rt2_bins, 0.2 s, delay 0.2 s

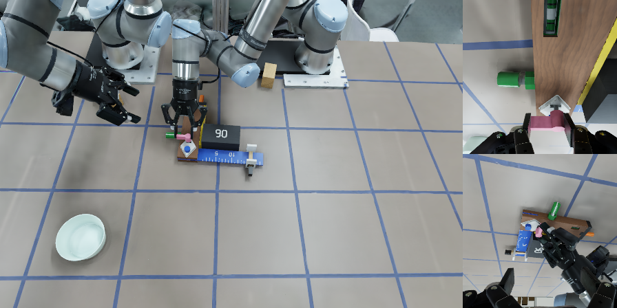R 409 -209 217, -13 66 -74, -98 -19 0, 87. L 390 -108 64, 63 -6 -78, 6 100 -3, 45. Camera 891 -2 803, -51 5 -86, 1 100 5

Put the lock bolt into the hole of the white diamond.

0 128 128 128 128 128 128 1 128 128 127 128 128 128 240
